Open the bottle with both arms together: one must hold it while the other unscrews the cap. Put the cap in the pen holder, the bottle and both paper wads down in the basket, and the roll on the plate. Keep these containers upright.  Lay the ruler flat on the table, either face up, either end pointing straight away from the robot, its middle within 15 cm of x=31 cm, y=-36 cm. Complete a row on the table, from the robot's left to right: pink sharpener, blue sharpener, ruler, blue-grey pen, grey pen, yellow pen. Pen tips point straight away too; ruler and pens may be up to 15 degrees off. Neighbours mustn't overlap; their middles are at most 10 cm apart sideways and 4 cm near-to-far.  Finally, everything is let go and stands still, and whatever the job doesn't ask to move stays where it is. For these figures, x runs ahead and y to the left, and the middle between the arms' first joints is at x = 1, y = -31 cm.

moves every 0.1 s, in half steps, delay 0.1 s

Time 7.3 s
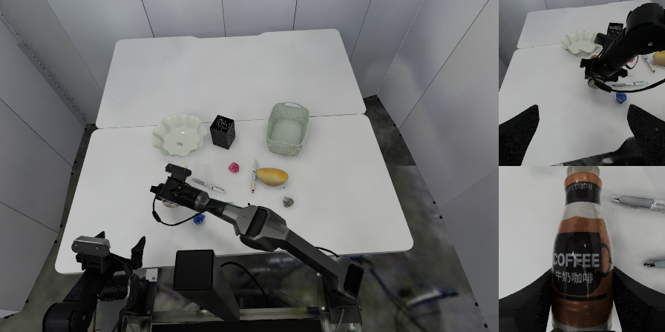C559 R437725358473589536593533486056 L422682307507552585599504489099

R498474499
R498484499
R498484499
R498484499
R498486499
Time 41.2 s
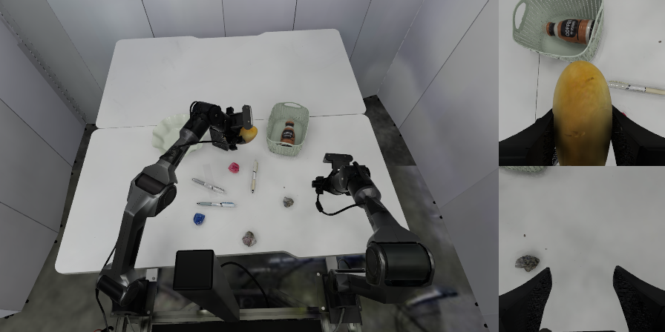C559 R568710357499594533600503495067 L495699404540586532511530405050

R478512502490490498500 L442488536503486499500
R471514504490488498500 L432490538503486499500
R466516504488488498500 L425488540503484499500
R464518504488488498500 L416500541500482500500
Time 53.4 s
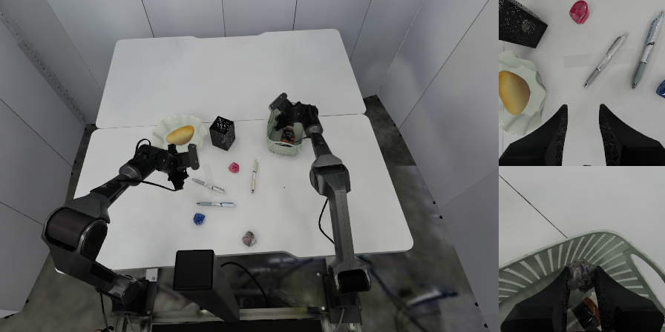C559 R533726446469576558568475569024 L449707371514592536521532408033

R502524505499502502490 L510486495510502497500
R502524505 L511486494510504497500
R502524505 L510486491510504497500
R502520505 L511486494508502497500
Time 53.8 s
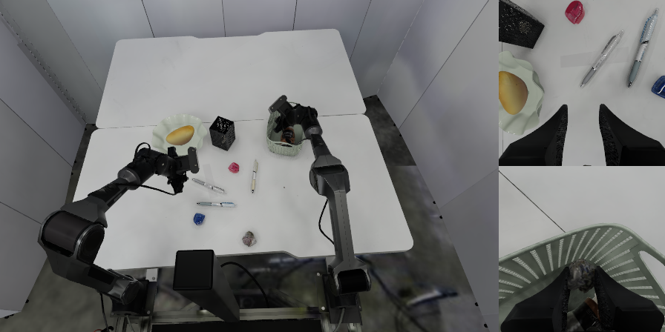C559 R533729446469576557568476569024 L449707368514592536520533408033

R502512505501502503514 L511486500508502497500
R502510505501502503513 L509486504508502497500
R504508506501502503510 L511486506508502497500
R502506507 L511484506508502497500
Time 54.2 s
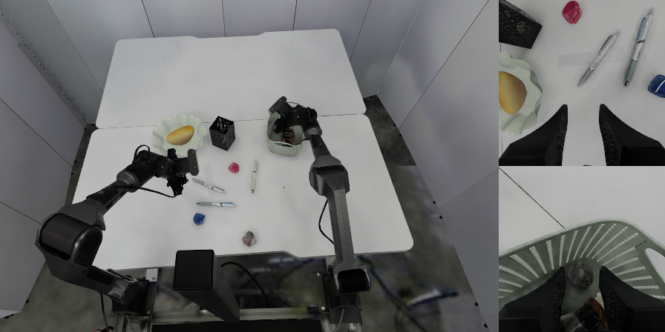C559 R533731446469576557568476569035 L449707367514592536519533408033

R502506507 L510484508507502498500
R502504505 L510484508507502498500
L508486507507500498500
L506488507505500498500
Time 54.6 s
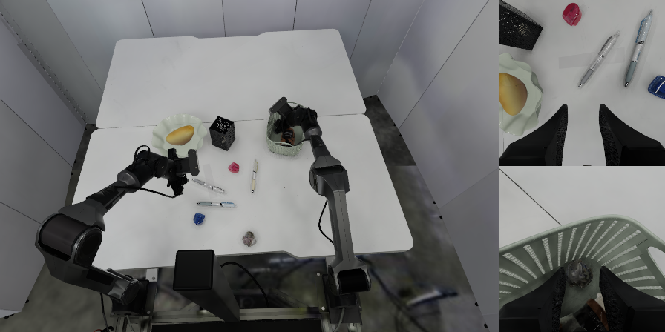C559 R534732446469576557568477569036 L450706367515592537518535408033

L502492505
L501496503
hold
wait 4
R502488494
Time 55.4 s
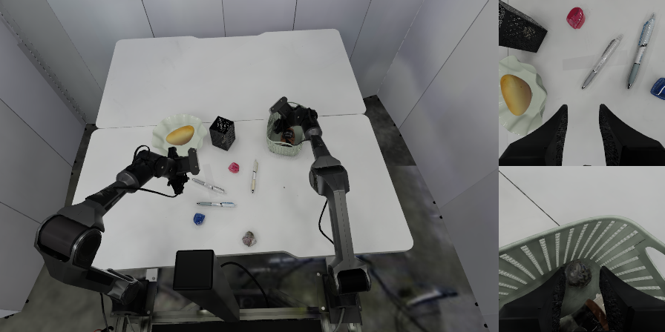C559 R534732447469576557569476569036 L450705368515591539519536409033

R504474491
R510446480
R514416473
R519396467
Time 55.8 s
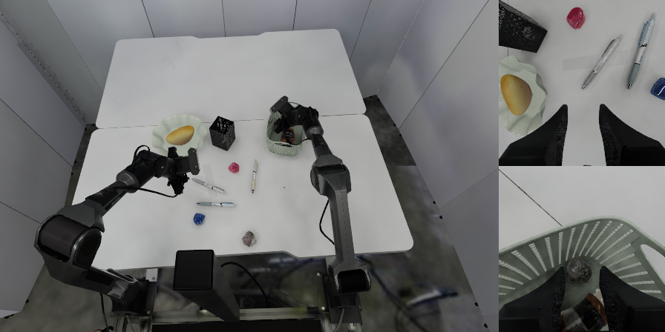C559 R535726444469576557569477569036 L450705368515591539519536409033

R519388462
R508404452496498499528
R493420444492496499528
R467456436485494499515
